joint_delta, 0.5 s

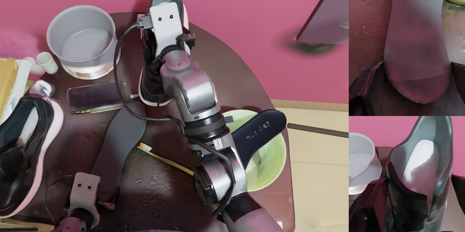R joints -81 10 -12 35 1 60 -12, 478 22 210, 84 19 -51, 24 -97 3, 68. L joints 24 51 -6 -44 -51 39 25, 191 167 32, 68 -15 -72, -21 -98 1, 72. Camera 102 0 729, 35 0 -94, 0 -100 0

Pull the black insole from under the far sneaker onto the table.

R585523517485499485505459 L714536645652610223207460
